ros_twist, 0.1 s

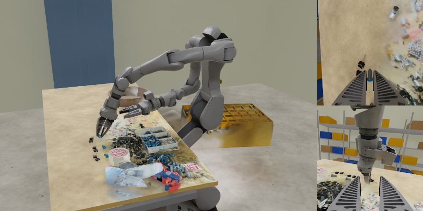R 567 3 127, 98 17 -13, 18 -98 11, 53. L 722 31 31, 43 0 -90, -90 -2 -43, 19. Camera 960 1686 808, -32 -88 -34, -94 34 0

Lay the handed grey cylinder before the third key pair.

right_twist: {linear: {x: 0.000, y: 0.000, z: 0.000}, angular: {x: 0.00, y: 0.00, z: 0.00}}
right_gripper: {position: 0.056}
left_twist: {linear: {x: 0.001, y: -0.001, z: 0.006}, angular: {x: -0.01, y: 0.01, z: -0.03}}
left_gripper: {position: 0.006}
